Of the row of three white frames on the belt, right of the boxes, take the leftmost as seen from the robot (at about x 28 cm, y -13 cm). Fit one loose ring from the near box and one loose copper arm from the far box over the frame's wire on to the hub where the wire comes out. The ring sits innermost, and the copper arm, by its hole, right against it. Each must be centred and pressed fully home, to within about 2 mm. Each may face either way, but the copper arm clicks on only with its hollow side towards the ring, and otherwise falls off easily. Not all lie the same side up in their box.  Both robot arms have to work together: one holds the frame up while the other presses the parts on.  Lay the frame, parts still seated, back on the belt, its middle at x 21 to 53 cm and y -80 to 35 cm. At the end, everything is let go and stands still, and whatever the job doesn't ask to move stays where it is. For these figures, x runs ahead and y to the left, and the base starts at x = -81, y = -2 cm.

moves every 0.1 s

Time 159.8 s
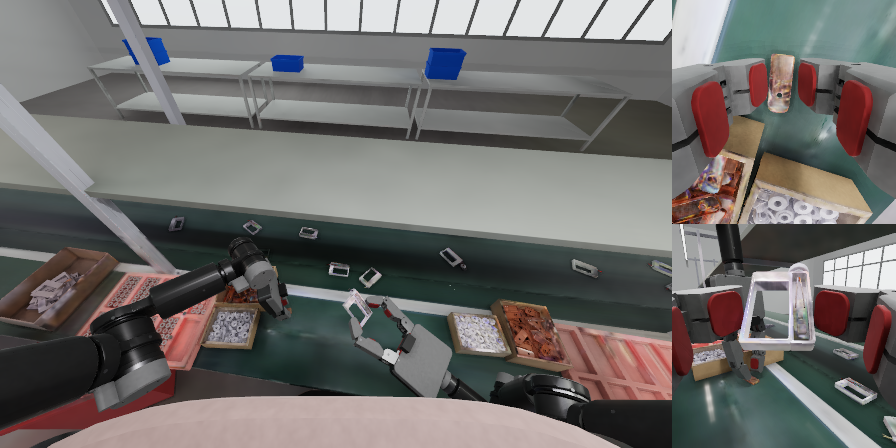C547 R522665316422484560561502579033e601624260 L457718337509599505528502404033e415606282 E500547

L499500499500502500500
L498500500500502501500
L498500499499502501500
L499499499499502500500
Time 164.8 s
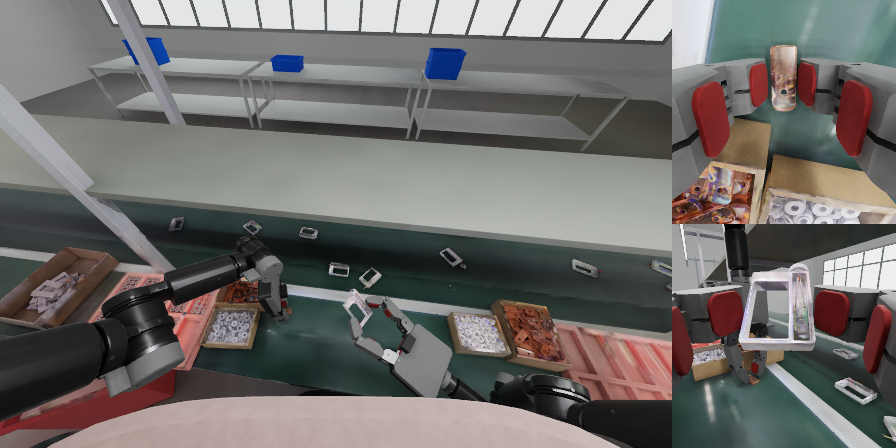C547 R522665316422484560561502579033e601624260 L456722337506600501518500402033e422598286 E500547

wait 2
L500500499
L500499498500499500500
L500500497
L499500497500499500500
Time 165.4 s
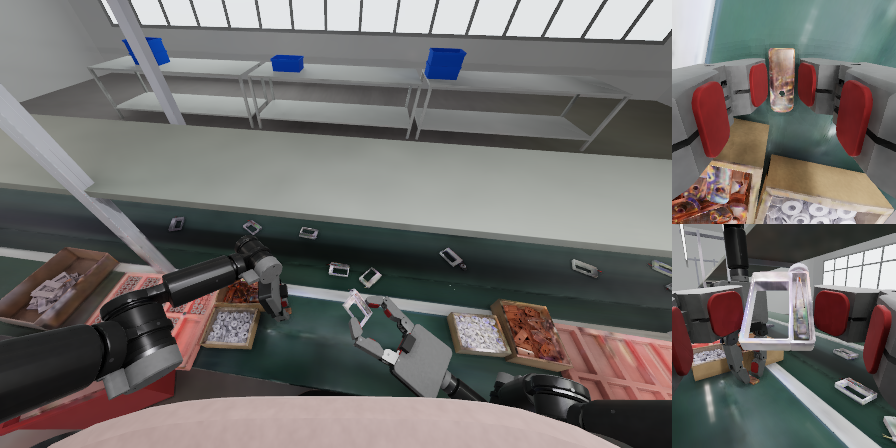C547 R522665316422484560561502579033e601624260 L456721337506600502519500402033e421599286 E500547

L500500498
L500500497
L500500497
L500501498
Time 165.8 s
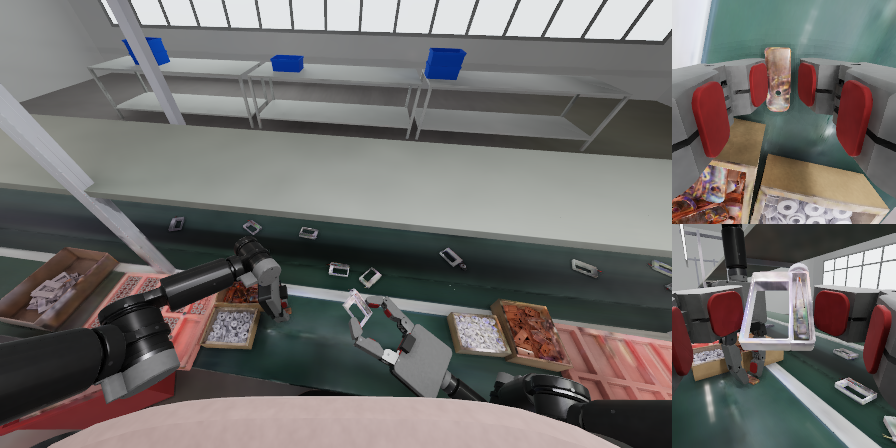C547 R522665316422484560561502579033e601624260 L456721336507600502520500402033e419601285 E500547

L500500498
L501500497500501500500
L501500497
L500500497
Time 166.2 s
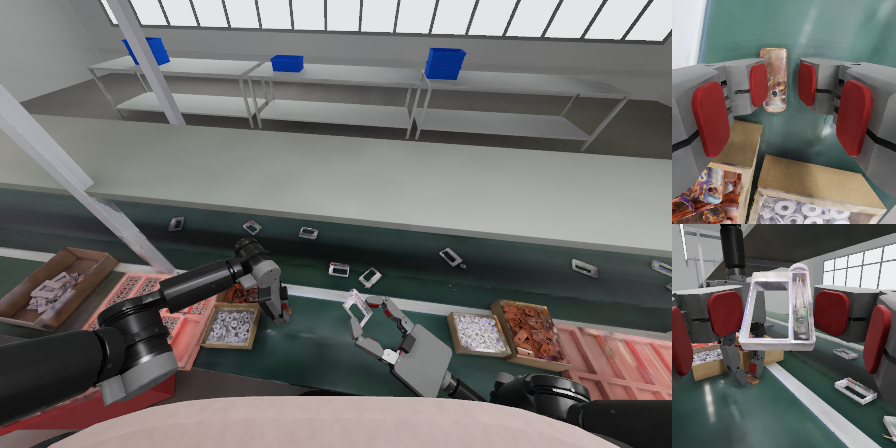C547 R522665316422484560561502579033e601624260 L457721335507600502519500402033e419602284 E500547

hold
L500500499
L500500498
L500500497
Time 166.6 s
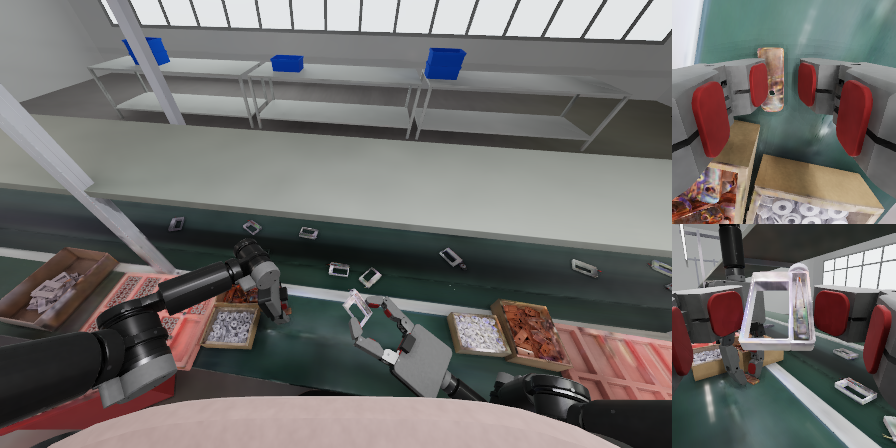C547 R522665316422484560561502579033e601624260 L457721334507600502519500402033e418603284 E500547

L501500497
L501500497
L500500498
L500500498
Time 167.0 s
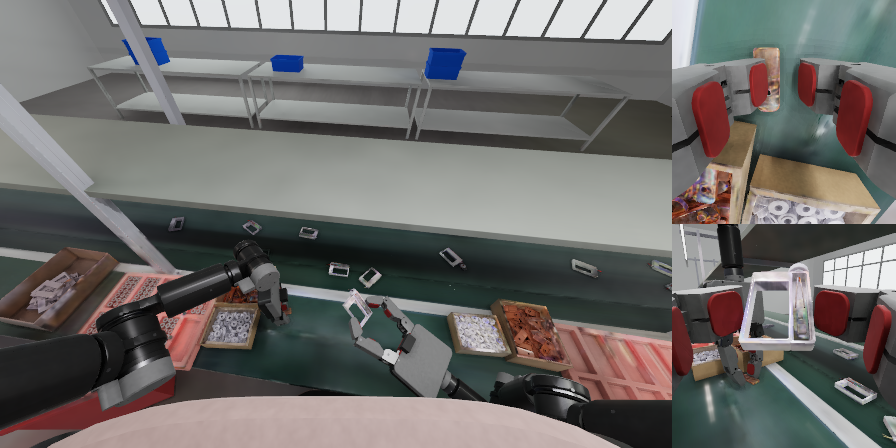C547 R522665316422484560561502579033e601624260 L457721333507600502519500402033e417604283 E500547

L501500497
L501500497
L500500497
L500500497
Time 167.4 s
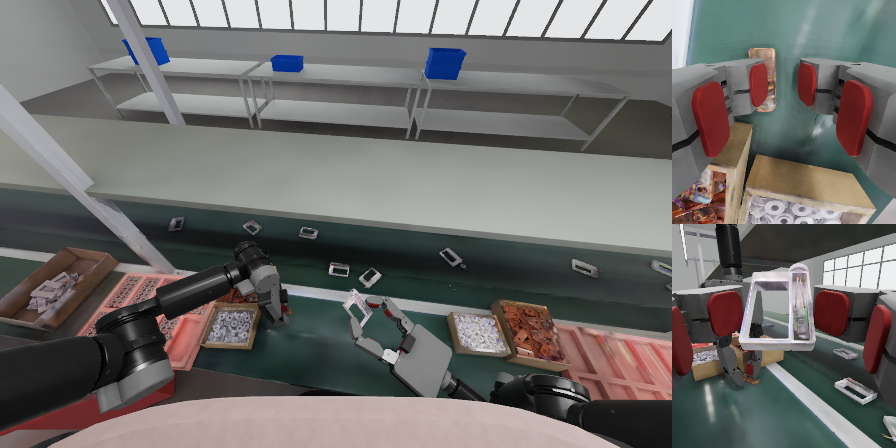C547 R522665316422484560561502579033e601624260 L457721332507600502519500402033e417605282 E500547

L500500498
L500500498
L501500497
L501500497
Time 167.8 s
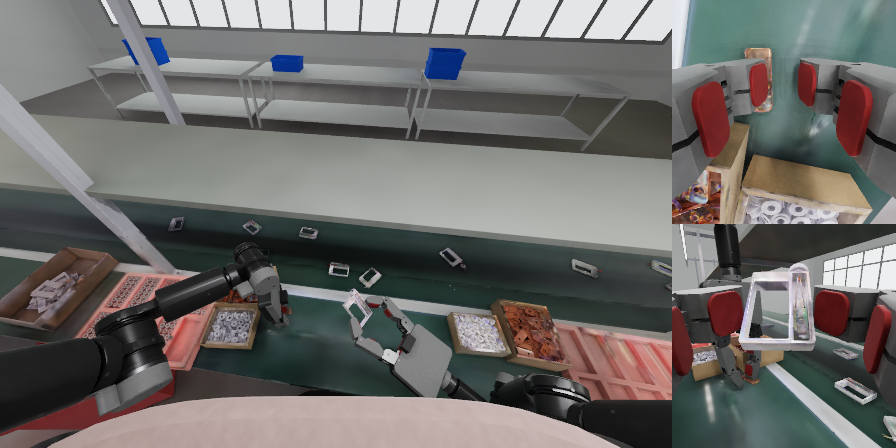C547 R522665316422484560561502579033e601624260 L457721331507600502519500402033e416606282 E500547

L500500497
L500500497
L500501497
L501500497
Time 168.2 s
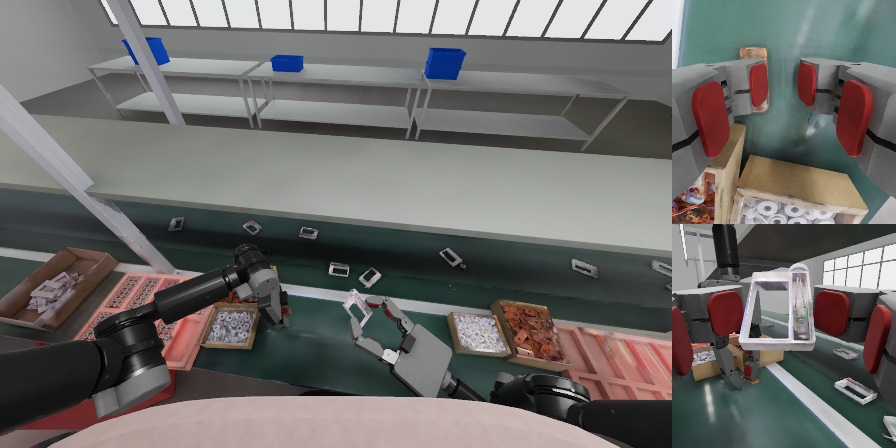C547 R522665316422484560561502579033e601624260 L457721330507600502519500402033e416607281 E500547

L501500497
L500500498
L500500497
L501500497e504504495
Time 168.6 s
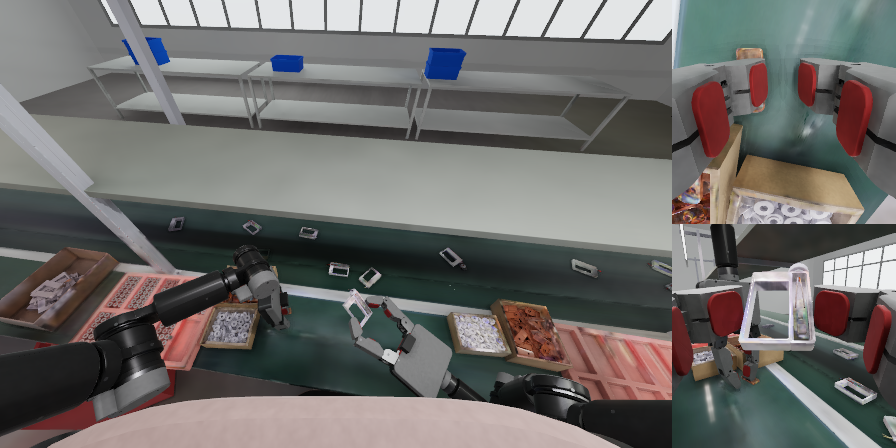C547 R522665316422484560561502579033e601624260 L457721330506600502519501402033e416608280 E500547

L500500498e504504495
L502500497500498500500
L501500497500496500500
L501500497500495500500
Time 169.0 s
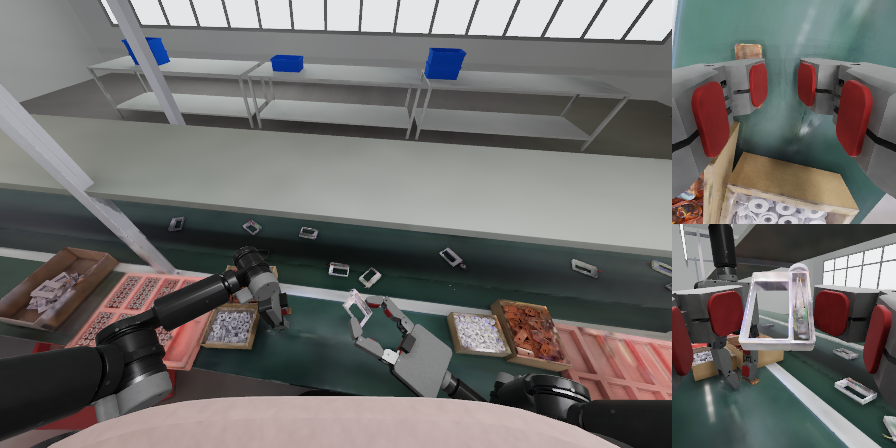C547 R522665316422484560561502579033e601624260 L457721329506600502523501403033e416609278 E500547

L501500497500495500500
L501500497500495500500
L501500498500496500500
L501500498500496500500
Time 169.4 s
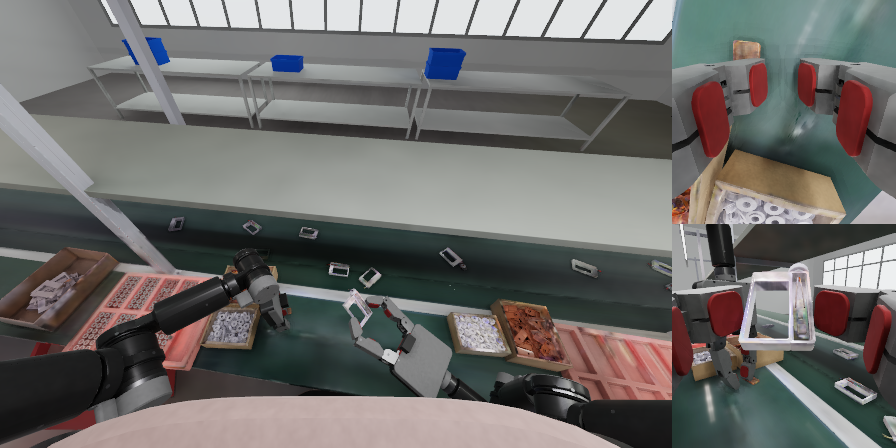C547 R522665316422484560561502579033e601624260 L457721328506600503530501404033e417611277 E500547

L501500497500495500500
L501500497499495500500
L501500497499495500500
L502500498500494500500
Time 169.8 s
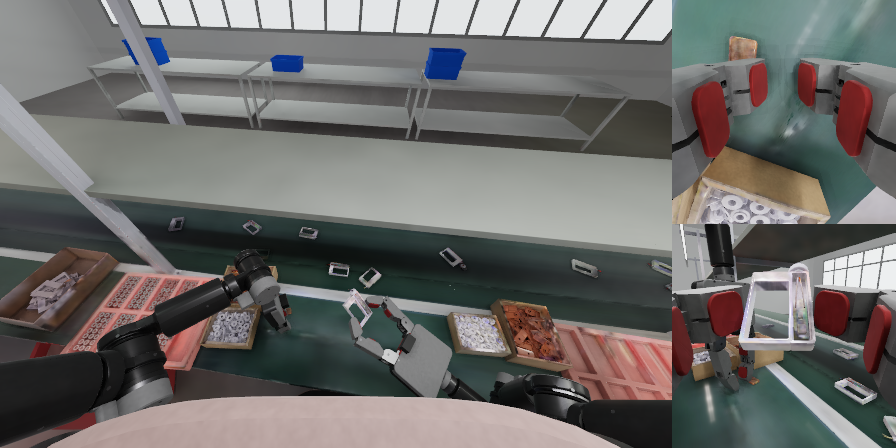C547 R522665316422484560561502579033e601624260 L458721327505600503537500407033e417611276 E500547

L501500499501496500500
L501500498500497500500
L501500497500495500500
L500500497500494500500
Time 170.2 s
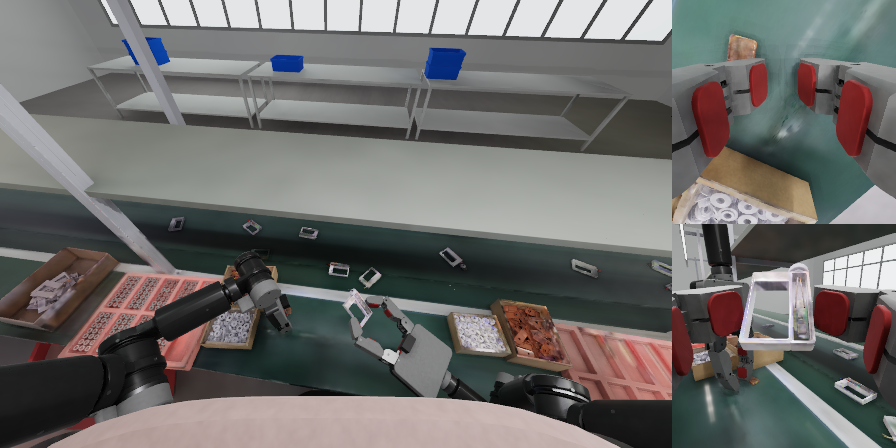C547 R522665316422484560561502579033e601624260 L459721327505600504544501410033e418612275 E500547

L502500497500495500500
L502500498500495500500
L501500498500496500500
L501500498500496500500
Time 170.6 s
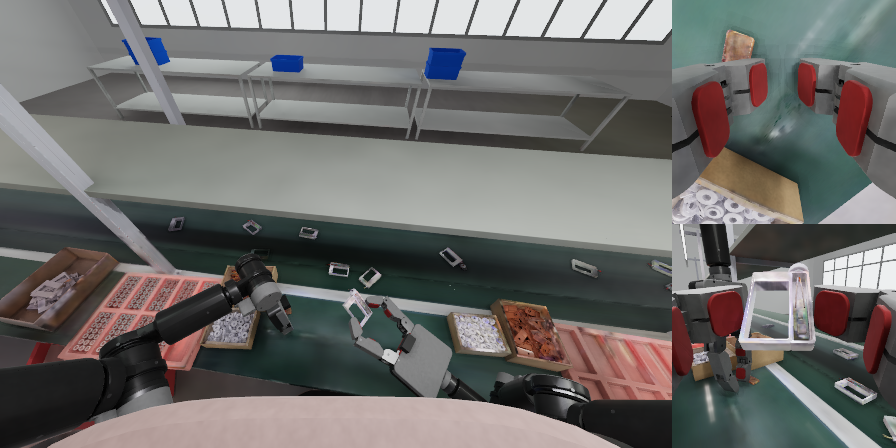C547 R522665316422484560561502579033e601624260 L459721326505600504550501413033e418613274 E500547

L501500498500495500500
L502499498500495500500
L502500497500495500500
L502500497500495500500
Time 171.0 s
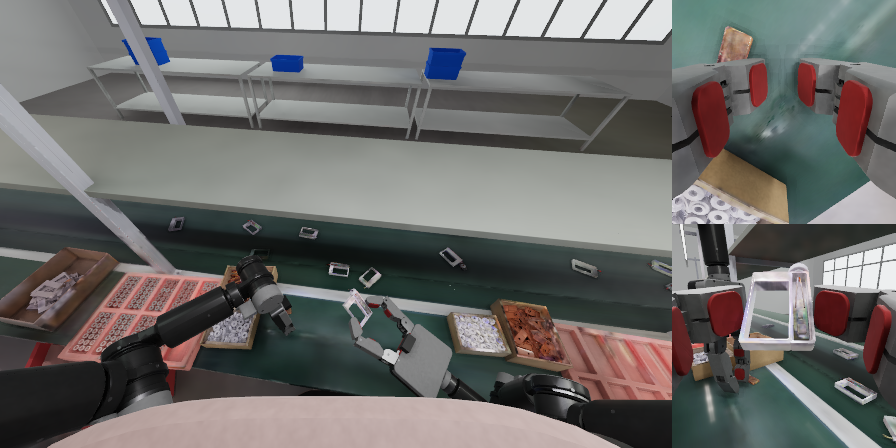C547 R522665316422484560561502579033e601624260 L460721325504600504557501418033e419614273 E500547

L501500498500496500500e497500501
L501500499500496500500e496500502
L500500499500496500500
L502499498500495500500
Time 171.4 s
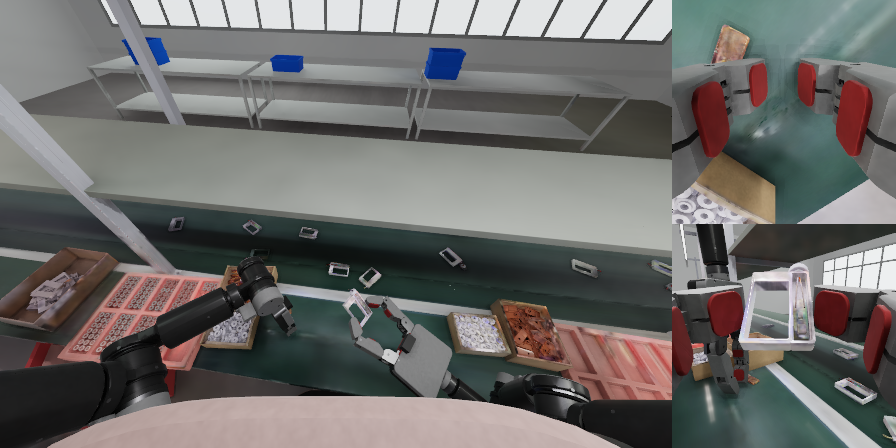C547 R522665316422484560561502579033e601624260 L461721324504600505562501422033e419614273 E500547

L502500498500494500500
L502500498500495500500
L501500498500496500500
L501500499500496500500
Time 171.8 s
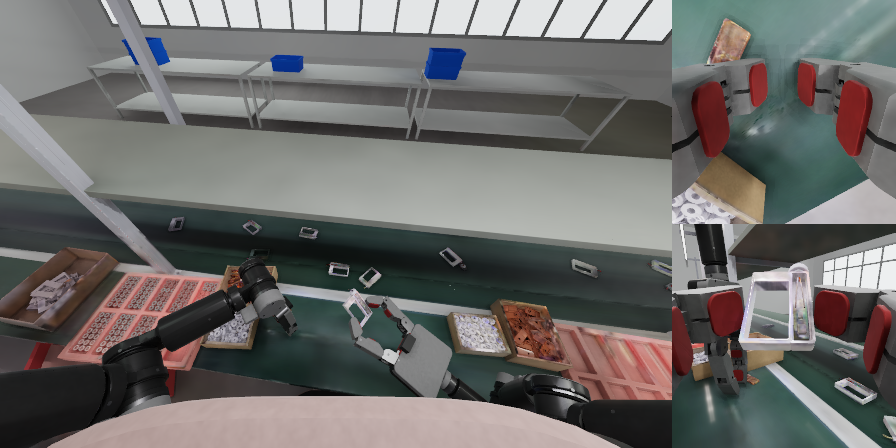C547 R522665316422484560561502579033e601624260 L461721324504600505568501426033e419615272 E500547

L502500498500495500500
L502500498500495500500
L502500498500495500500
L502499498500495500500
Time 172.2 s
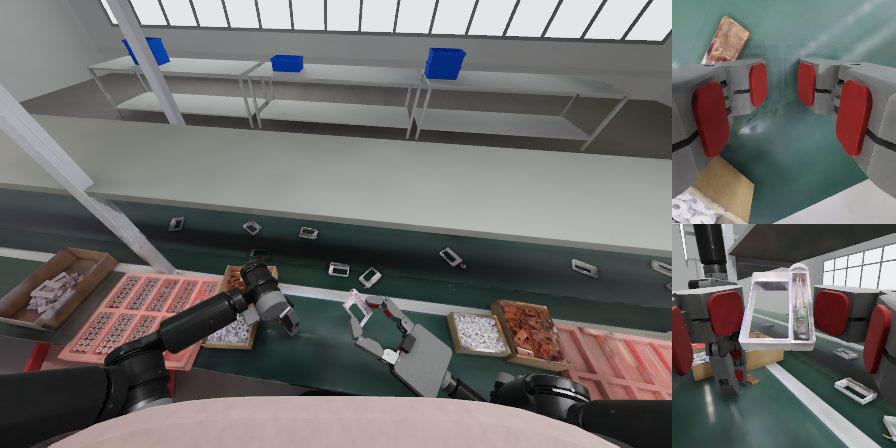C547 R522665316422484560561502579033e601624260 L462721323503600506573501432033e421615271 E500547

L501499499500496500500
L501500499500496500500
L502500498500495500500
L502500498500495500500e498500501
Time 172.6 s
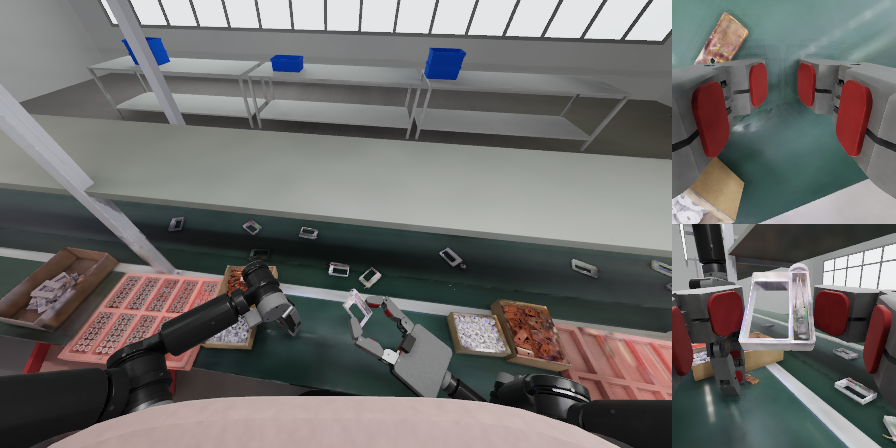C547 R522665316422484560561502579033e601624260 L463721323503600506578501437033e422615270 E500547

L502500499500495499500e497500502
L501500499500495500500
L502499499500496500500
L502499499500496500500
